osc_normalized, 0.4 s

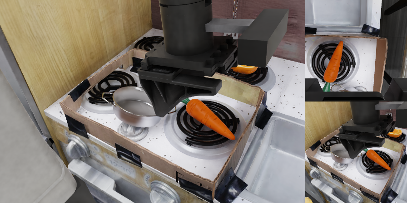R 232 2 80, -7 -15 -99, -100 -2 7, 41. Camera -20 -160 340, 61 45 -65, 55 -83 -7

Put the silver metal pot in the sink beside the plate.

[-0.004, 0.223, 0.027, 0.012, -0.018, 0.010, -0.12]
